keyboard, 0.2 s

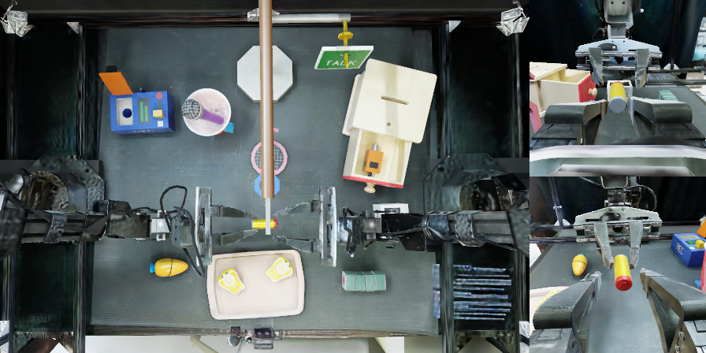R 27 700 -69, -100 0 -1, -1 0 100, 37. L -26 711 -66, 100 4 0, 0 1 -100, 17. Camera 861, 0 100 4, 100 0 0

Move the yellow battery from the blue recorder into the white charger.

L> r1 x6
